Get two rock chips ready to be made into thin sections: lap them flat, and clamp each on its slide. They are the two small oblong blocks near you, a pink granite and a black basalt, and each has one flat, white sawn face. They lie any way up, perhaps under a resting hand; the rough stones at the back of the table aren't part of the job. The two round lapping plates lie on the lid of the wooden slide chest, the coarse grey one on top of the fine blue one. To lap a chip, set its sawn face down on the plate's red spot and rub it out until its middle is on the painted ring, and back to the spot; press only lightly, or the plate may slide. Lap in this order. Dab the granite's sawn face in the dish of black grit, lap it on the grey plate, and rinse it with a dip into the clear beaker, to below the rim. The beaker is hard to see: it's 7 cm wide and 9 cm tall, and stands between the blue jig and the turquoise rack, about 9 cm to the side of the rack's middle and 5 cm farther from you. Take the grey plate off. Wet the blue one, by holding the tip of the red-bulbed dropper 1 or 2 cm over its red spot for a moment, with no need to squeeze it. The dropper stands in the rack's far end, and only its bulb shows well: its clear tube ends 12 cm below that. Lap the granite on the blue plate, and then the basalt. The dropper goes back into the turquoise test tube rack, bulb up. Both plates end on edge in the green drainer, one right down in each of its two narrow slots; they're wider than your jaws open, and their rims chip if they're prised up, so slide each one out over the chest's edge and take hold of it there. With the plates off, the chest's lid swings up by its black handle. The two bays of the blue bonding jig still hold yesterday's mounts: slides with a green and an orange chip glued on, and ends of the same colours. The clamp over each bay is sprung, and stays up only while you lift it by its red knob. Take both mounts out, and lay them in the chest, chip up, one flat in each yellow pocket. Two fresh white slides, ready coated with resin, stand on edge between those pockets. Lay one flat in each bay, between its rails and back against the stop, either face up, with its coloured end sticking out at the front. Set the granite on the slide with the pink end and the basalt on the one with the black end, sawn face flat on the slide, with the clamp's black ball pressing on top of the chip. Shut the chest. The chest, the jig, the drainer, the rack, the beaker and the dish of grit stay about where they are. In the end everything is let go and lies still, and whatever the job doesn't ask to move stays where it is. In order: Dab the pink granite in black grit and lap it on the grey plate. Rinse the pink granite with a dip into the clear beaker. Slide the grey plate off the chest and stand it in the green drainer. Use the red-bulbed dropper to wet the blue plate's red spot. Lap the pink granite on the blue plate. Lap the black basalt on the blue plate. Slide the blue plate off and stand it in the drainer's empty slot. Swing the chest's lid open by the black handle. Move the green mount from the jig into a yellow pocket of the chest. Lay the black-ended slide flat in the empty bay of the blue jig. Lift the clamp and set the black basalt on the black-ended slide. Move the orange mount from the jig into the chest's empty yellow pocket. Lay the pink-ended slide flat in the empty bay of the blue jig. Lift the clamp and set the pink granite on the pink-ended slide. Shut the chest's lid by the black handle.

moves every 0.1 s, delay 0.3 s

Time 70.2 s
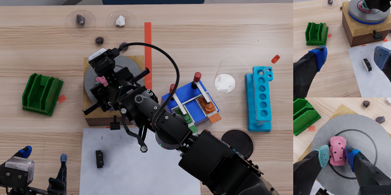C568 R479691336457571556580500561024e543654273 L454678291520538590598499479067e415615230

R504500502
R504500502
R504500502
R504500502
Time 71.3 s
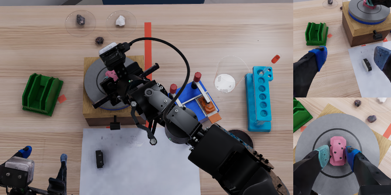C568 R483691339458571557581500559024e547653275 L454678291520538590598499479067e415615230

R534476508496513501490
R551487514495520502490
R567501514492524500490
R566502513492524500490
R565501514492524501490
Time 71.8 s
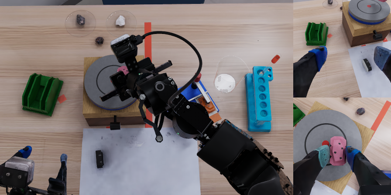C568 R494686340468577556588502548024e552652276 L454678291520538590598499479067e415615230

R566502515492524500490
R568503515492525499490e508496502
R568501516492525499490e504494505
R563501515493523500490
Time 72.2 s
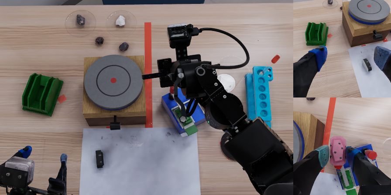C568 R523689344489586551599504514024e560651275 L454678291520538590598499479067e415615230

R560502514494522499490
R539507511496514500490
R519513508498507500490
R503510505
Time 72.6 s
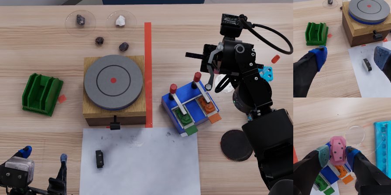C568 R550692349507592539598501480024e563648277 L454678291520538590598499479067e415615230

R495502505
R492496506503499501490
R493495506503499501490
R493496506503498501490
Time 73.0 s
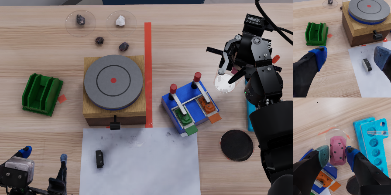C568 R560697349513594533595498468024e564646279 L454678291520538590598499479067e415615230

R493496506503498501490
R495497504
R497498502
R499499501
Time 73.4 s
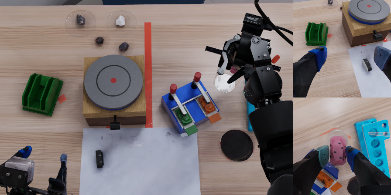C568 R559696350513593534595499469024e563646279 L454678291520538590598499479067e415615230

R499500501
hold
hold
hold
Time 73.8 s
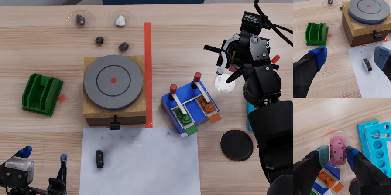C568 R558696351512593536595500470024e563646279 L454678291520538590598499479067e415615230

hold
R499507499
R498514499
R498520498
R499524497
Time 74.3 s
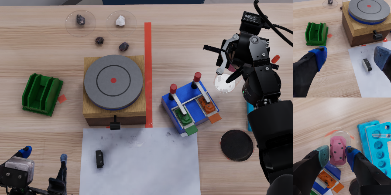C568 R558696351512593536595500470024e563646279 L454678291520538590598499479067e415615230

R501525497
R500523497
R500514497
R500505498
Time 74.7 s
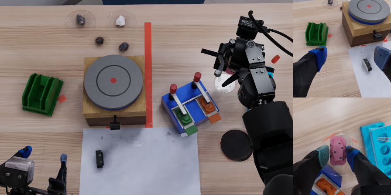C568 R558702352512592537595500470024e561647279 L454678291520538590598499479067e415615230

hold
hold
R501490499
R502479499
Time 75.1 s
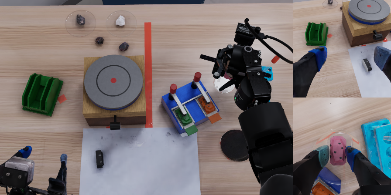C568 R558707351512593536595500470024e559647280 L454678291520538590598499479067e415615230

R504470501
R505468502
R502466492502498498490e511504490
R502462483504495498490e517508482
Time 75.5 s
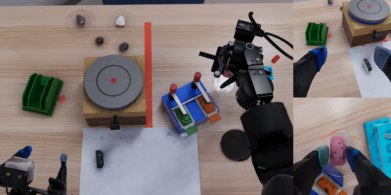C568 R556704351509593535595502470024e560647279 L454678291520538590598499479067e415615230

R501475458507489501490
R502490438509483500490
R499499426509480500490
R496497426510478500490
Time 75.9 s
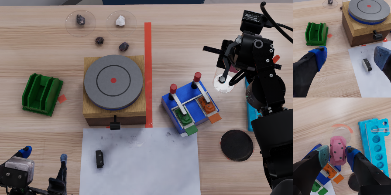C568 R557688346508591540597502475024e567648272 L454678291520538590598499479067e415615230

R489506431511476499490
R481518435512475499490
R466539453509475501490
R459551472508477500490
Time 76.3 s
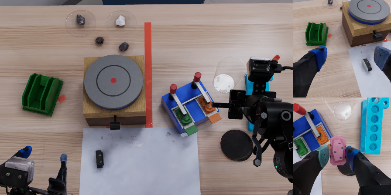C568 R557687321495584553600505503024e580651245 L454678291520538590598499479067e415615230

R458553489507481500490
R461551493505484501490
R476542500504490500490
R488538499501495500490
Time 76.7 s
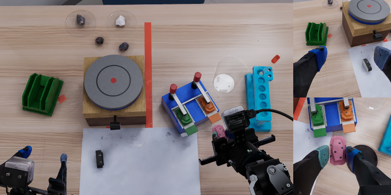C568 R544701306475575562593501536024e582647228 L454678291520538590598499479067e415615230

R496527499
R498519499
R499512500
R499510500
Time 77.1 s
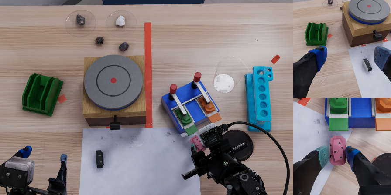C568 R535717305467572562588500547024e575653231 L454678291520538590598499479067e415615230

R499506499
R498502499
R498501499
R498501499
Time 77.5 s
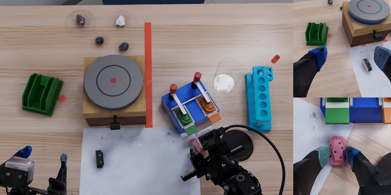C568 R535721305467572562588500547024e573654232 L454678291520538590598499479067e415615230

R498501499
hold
hold
hold
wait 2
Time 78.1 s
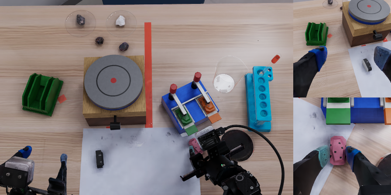C568 R535721305467571562588500547024e573655232 L454678291520538590598499479067e414615230

R500501499500500500522 L501496518498499488464
R500501499500500500522 L501491536496498476464
R504485494500499499519 L502484553497498468476
R507468489 L501485558496498464494
R497451501501492500500 L501488561497497463500
R484444514502486500500 L501491562497496463500e545590483
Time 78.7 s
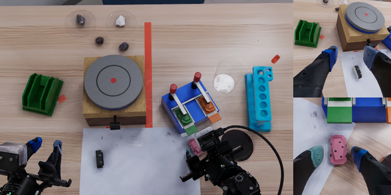C568 R535722305467572561588500547041e573655232 L455677296525538589596481481037e414615231

R474438529505481500500 L503502553496496462500e576606490
R472441533505480499500 L498507548496494458500
R471454544505479499500 L498525533495494455500
R470467552504478500500 L499537519495494454500
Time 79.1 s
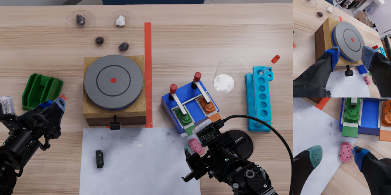C568 R531705304459573555580501560045e580650233 L458674319542528586572431488032e425636229

R474483561504480500500 L502546508494495460500
R477494565504481499500 L502544505495495466500
R481502559502484499500 L507526513497497479500
R483504554502487499500 L513510522499498489500
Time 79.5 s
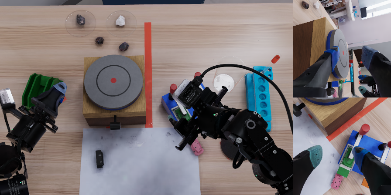C568 R518689321444571543558497581045e577652252 L458685329548509587525403496032e455662238

R488512533501493499500 L510500517501500497500e508496523
R491518515e490487521 L506499507e510498515
R496515502e499493509 L500498503
R502508500
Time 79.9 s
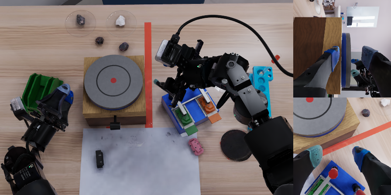C568 R510690342436570533539492592045e565649274 L459694334546501589502400500032e461662252

R502498503 L502499501
R501497503 L502499500
R501497502
R502497502
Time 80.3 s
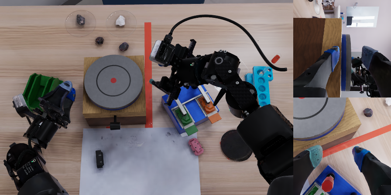C568 R508695343437571530537493593045e563647279 L460694335545500589501400500032e463662255

R500498501
hold
hold
R494498502
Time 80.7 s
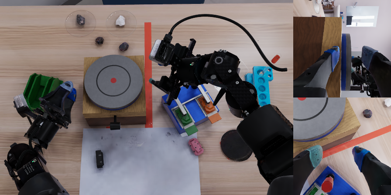C568 R507695343436571531537493593045e563647279 L460694335546500589501400500032e464662255

R488497503
R481498502
R477500499
R476501498e491495508 Le506499504
R475501497e491494509 Le507499505
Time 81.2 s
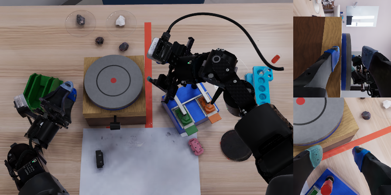C568 R505694344436570532538493592045e561646280 L460694335546500589500400500032e464662255

R477501497 L498498501
R477501497
R485501497
R493501498
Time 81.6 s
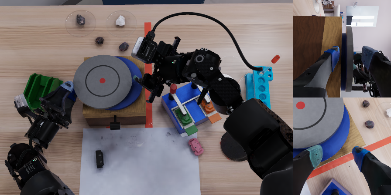C568 R497694344437570532539493592045e558645282 L460694335546500589500400500032e465661256

R499501499
hold
R499501499
R499501499
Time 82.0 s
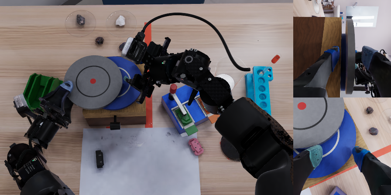C568 R493694344436570532538493592045e555645283 L460694335546500589500400500032e465661256

R498501499
hold
hold
hold
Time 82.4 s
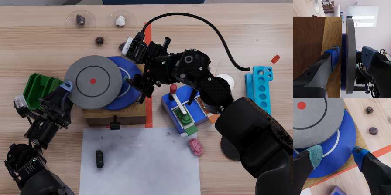C568 R492694344436570531538493592045e555645283 L460694335546500589500400500032e465661257

hold
R514491499 L500500500499500500469
R528482499 L500500499499500500469
R549477502502510502500 L500501499499500500483
R560478502503519504500 L500501499499500500492
